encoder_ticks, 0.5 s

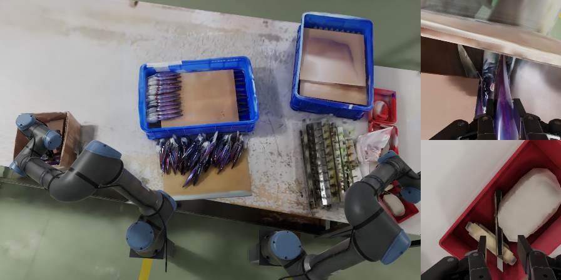R joints -141 -118 -93 -60 90 56, 293 -883 92, 0 1 -100, -95 31 0, 35. L joints -27 -118 -91 -65 100 133, 365 821 97, -18 2 -98, -93 -31 17, 24. Camera -122 2 1629, 38 2 -93, 6 -100 0
439,711,993,1368,3075,2684,35,1737,703,1013,1309,3185,3564,24

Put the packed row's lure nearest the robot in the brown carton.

439,711,993,1368,3075,2684,35,1737,706,1023,1296,3185,3558,36
